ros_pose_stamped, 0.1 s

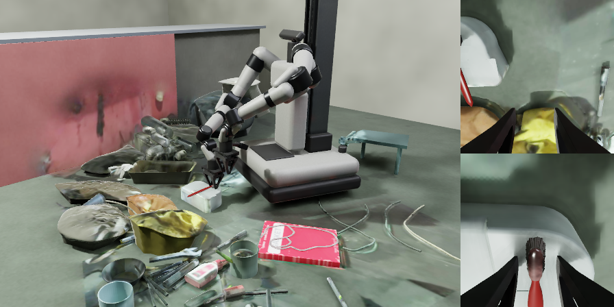R 394 49 84, 0 -1 -100, -37 93 -1, 35. L 385 203 219, -1 0 -100, -34 94 0, 35. Camera 896 1711 876, -31 -89 -34, -94 33 0
right_pose: {position: {x: 0.3937, y: 0.0487, z: 0.0838}, orientation: {x: 0.189, y: -0.982, z: 0.005, w: 0.002}}
right_gripper: {position: 0.0351}
left_pose: {position: {x: 0.3852, y: 0.2030, z: 0.2187}, orientation: {x: 0.174, y: -0.985, z: 0.000, w: 0.004}}
left_gripper: {position: 0.0345}

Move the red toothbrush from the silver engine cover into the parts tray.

right_gripper: {position: 0.0330}
left_pose: {position: {x: 0.3854, y: 0.2032, z: 0.2185}, orientation: {x: 0.174, y: -0.985, z: 0.000, w: 0.004}}
left_gripper: {position: 0.0360}
